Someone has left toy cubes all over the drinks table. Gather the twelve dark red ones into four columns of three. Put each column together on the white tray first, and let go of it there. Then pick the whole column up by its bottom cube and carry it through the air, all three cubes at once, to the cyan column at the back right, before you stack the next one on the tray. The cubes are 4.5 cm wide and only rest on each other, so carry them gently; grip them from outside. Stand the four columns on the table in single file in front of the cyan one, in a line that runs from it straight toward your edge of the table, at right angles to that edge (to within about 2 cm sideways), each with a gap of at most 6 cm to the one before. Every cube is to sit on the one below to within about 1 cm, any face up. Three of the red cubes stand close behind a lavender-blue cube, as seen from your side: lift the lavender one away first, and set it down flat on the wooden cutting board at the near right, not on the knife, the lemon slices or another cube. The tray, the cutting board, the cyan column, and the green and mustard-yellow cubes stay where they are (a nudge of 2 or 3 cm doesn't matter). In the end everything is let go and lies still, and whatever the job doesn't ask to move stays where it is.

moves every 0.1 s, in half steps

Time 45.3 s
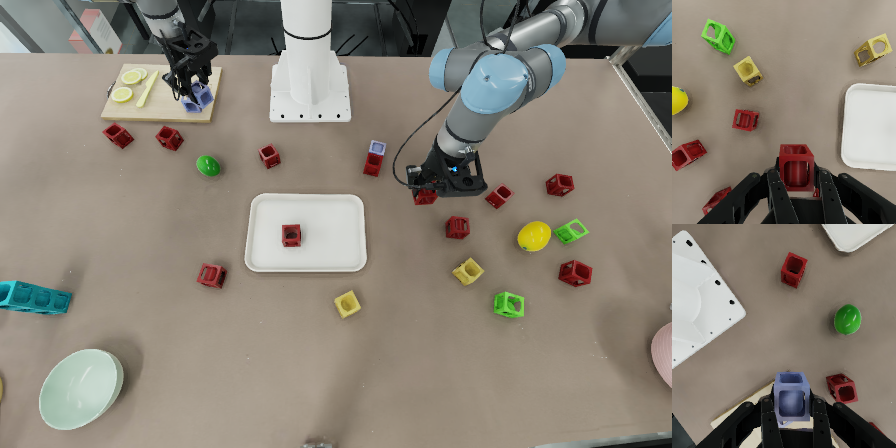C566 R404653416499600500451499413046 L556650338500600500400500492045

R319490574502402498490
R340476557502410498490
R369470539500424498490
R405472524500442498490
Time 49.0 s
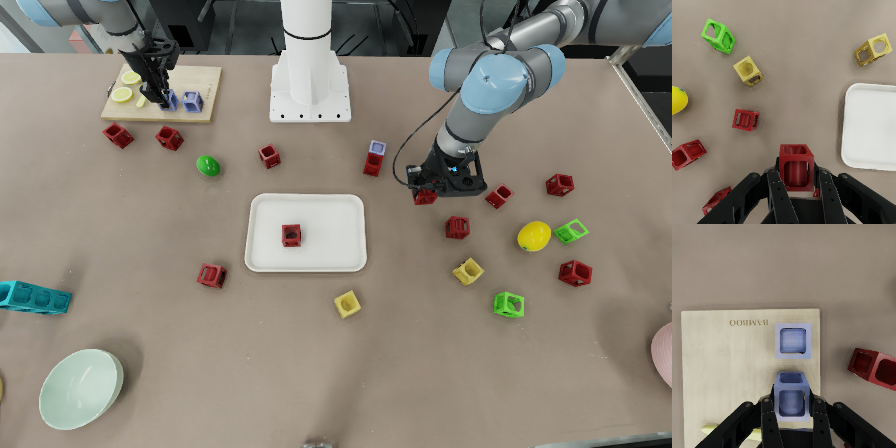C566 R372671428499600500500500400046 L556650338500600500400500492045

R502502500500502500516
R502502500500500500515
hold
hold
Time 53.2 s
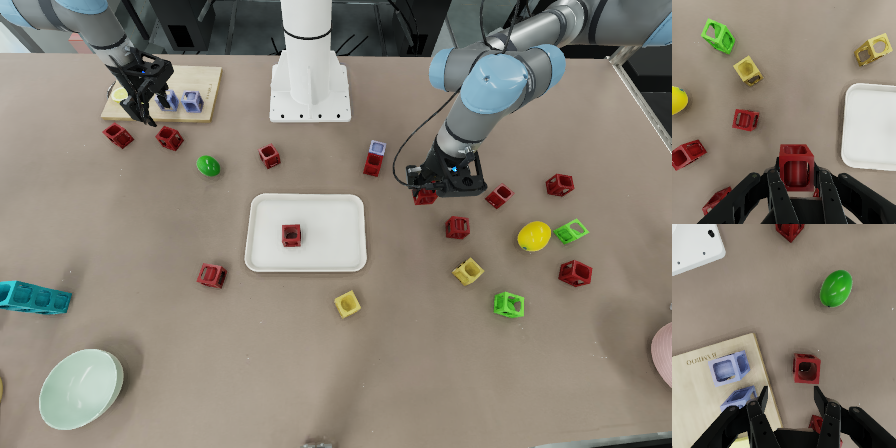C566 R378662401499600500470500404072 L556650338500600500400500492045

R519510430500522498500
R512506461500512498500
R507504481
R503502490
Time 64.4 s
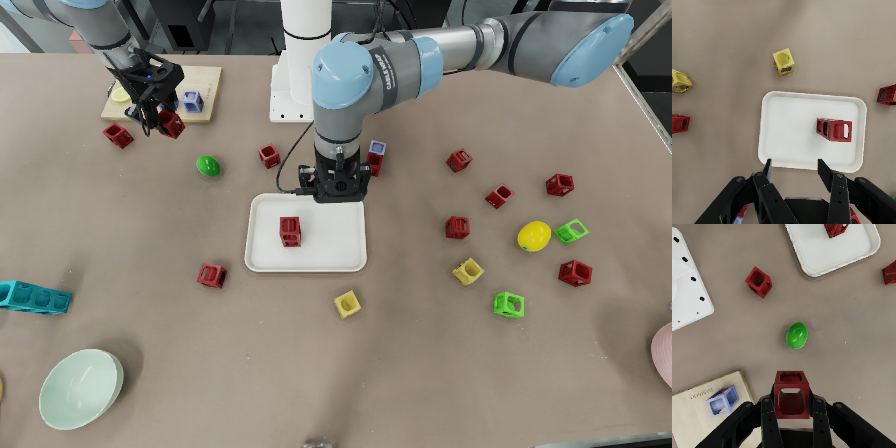C566 R396647382500600500465500406045 L503644330500600500400500491072

L724620587500474500500
L681592572500478500500
L699584587500476500500
L715574601500474500500
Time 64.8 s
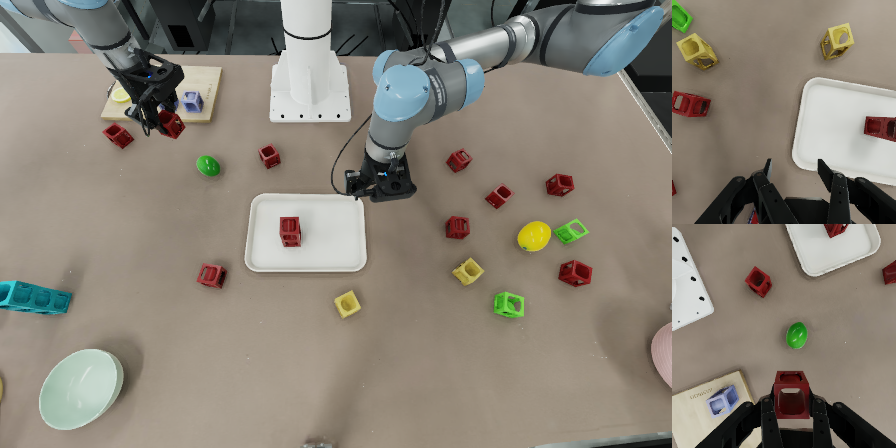C566 R396647382500600500465500406045 L527657340500600500402500481072

L673554585500480500500
L695546602500476500500
L707532614500474500500
L725516631500472500500
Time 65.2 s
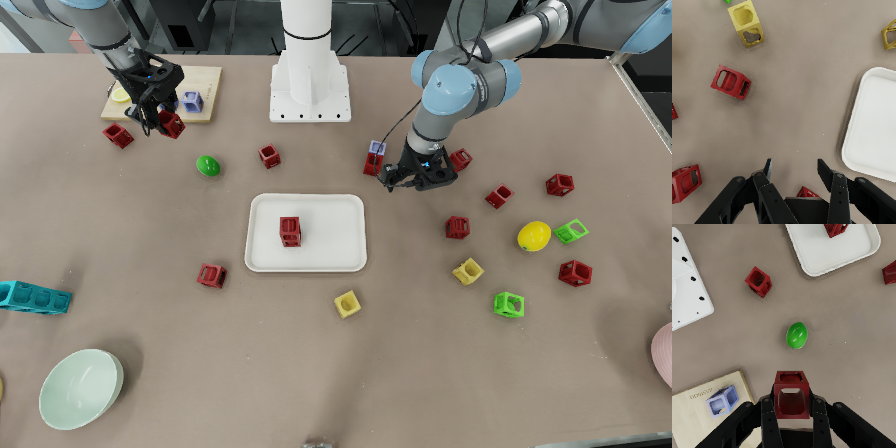C566 R396647382500600500465500406045 L550663352500600500404500471072

L678508606500476500500
L675492612500476500500
L665478610500476500500
L661468611500476500500
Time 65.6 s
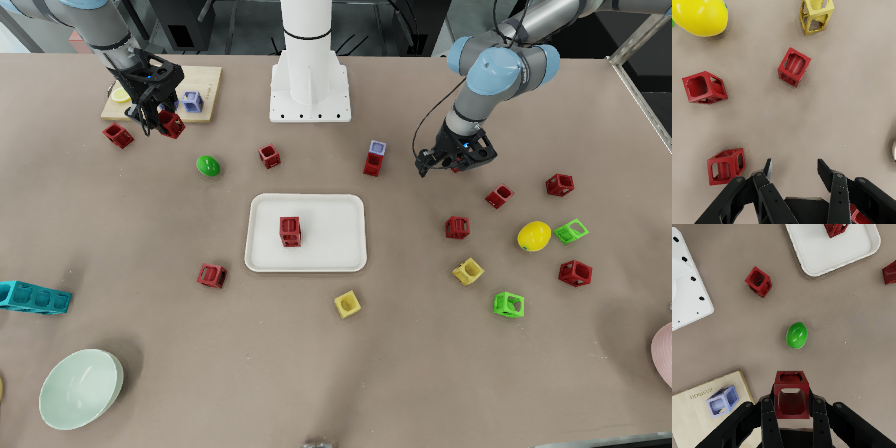C566 R396647382500600500465500406045 L572663365500600500408500461072

L648460607500478500500
L624460592500482500500
L591464568500486500500
L558474545500490500500
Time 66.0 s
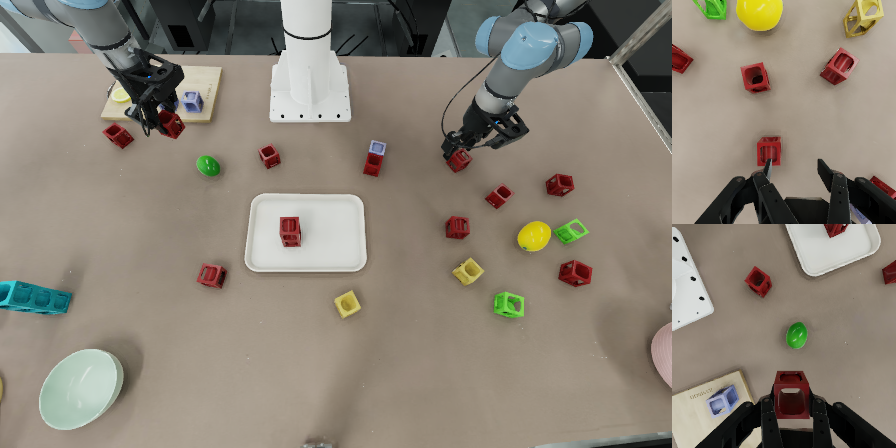C566 R396647382500600500465500406045 L588659377500600500411500454072

L535484525
L518492513
L509496507
L506498503
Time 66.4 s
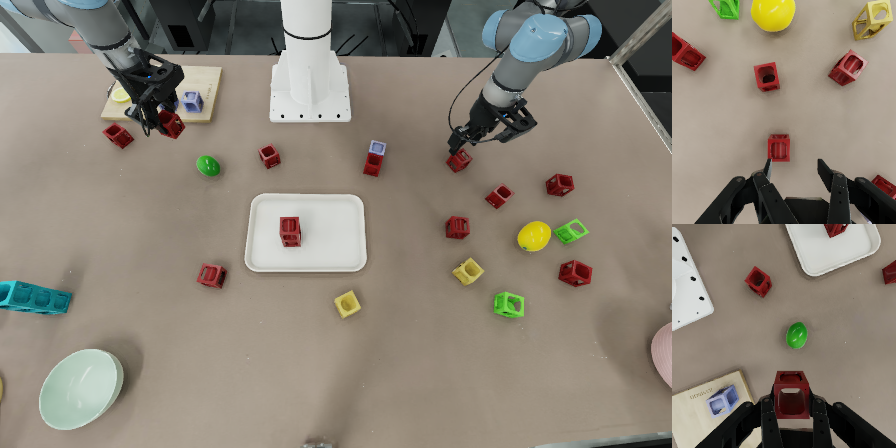C566 R396647382500600500465500406045 L591657379500600500412500452072

L504498503
hold
hold
hold
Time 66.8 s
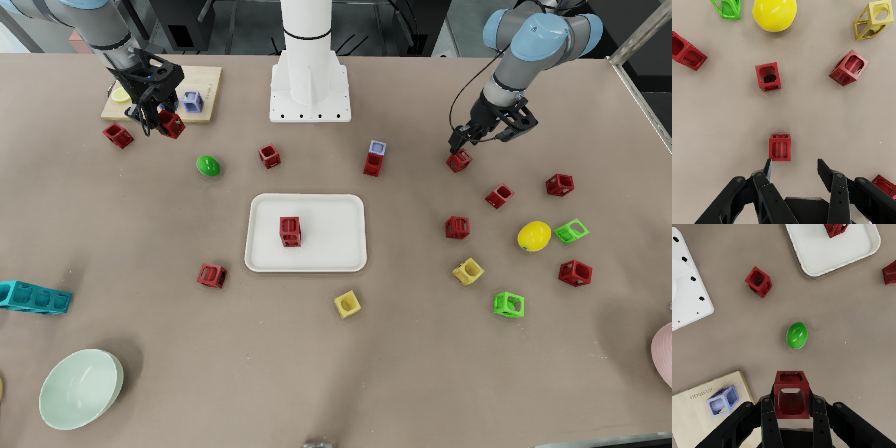C566 R396647382500600500465500406045 L591657379500600500412500452072

hold
R505504495500502500490
R521512481500510500490
R542526462500524500490
R572538436500540500490
R603544408500556500490
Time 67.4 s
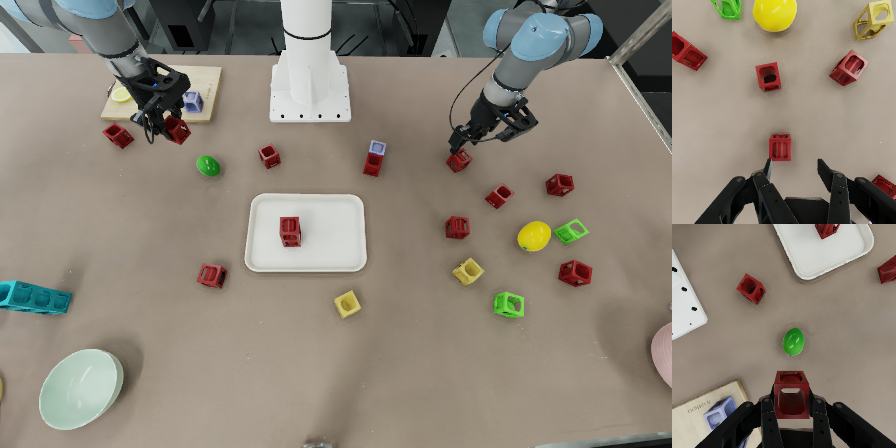C566 R401649378500600500457500410045 L591657379500600500412500452072

R637542383500570500490
R667532359500582502490
R694514339500592502490
R655504372500572502490
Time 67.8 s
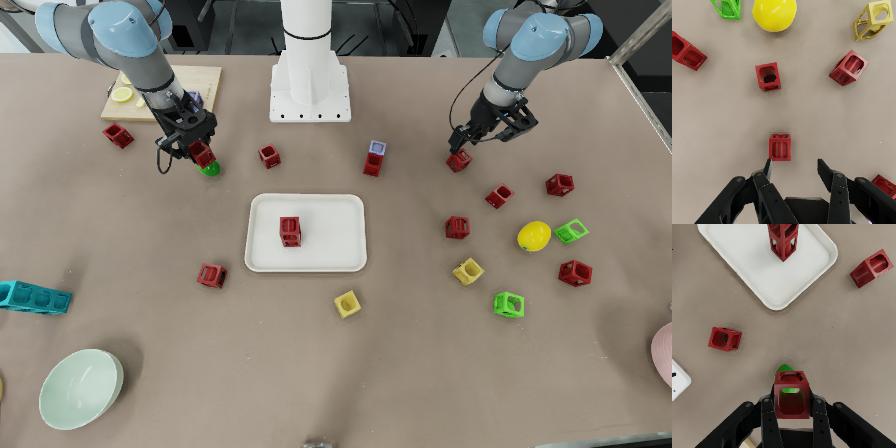C566 R419654363500600500431500428045 L591657379500600500412500452072

R668482364500576500490
R679458357500578500490
R695434348500586500490
R656440378500568500490
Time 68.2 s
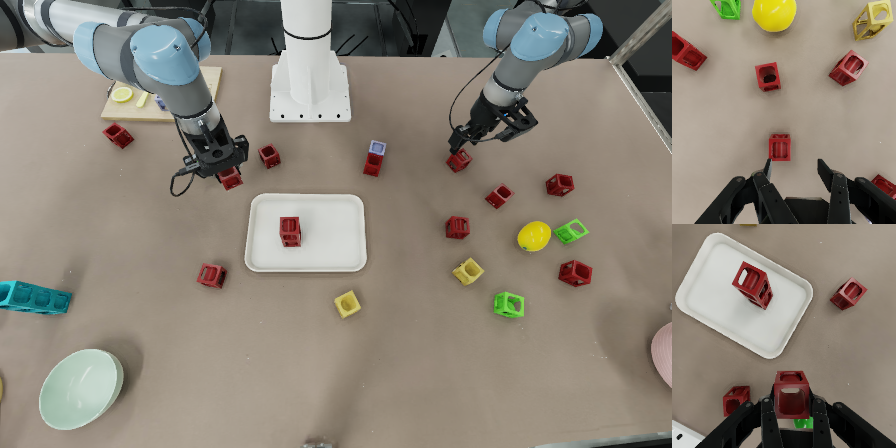C566 R440651346499600500411500454045 L591657379500600500412500452072

R658422380500568500490
R651410387500566500490
R646400393498564500490
R632402407498558500490
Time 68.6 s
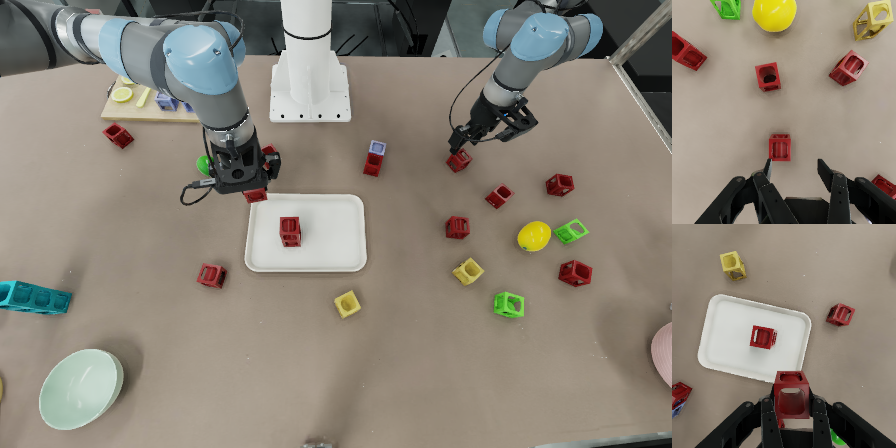C566 R459641332500600500402500480045 L591657379500600500412500452072

R602418428498544500490
R566444453500530500490
R539466471500516500490
R519482485500508500490
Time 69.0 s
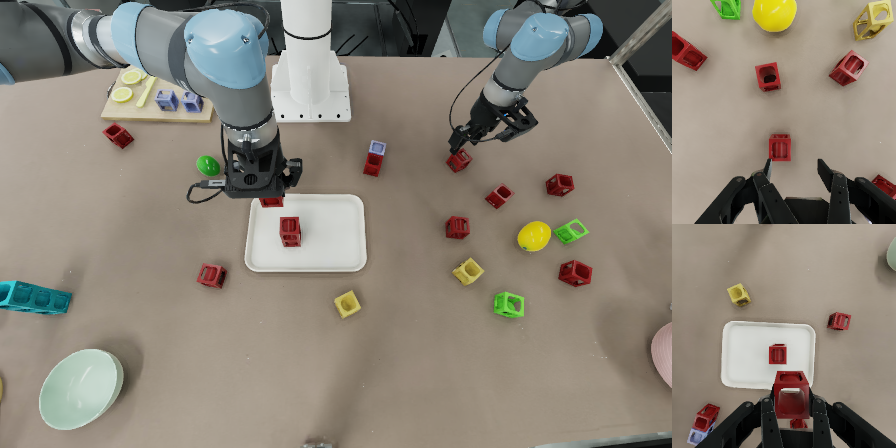C566 R469633326500600500400500494045 L591657379500600500412500452072

R507490491
R503494494
R501498496
hold
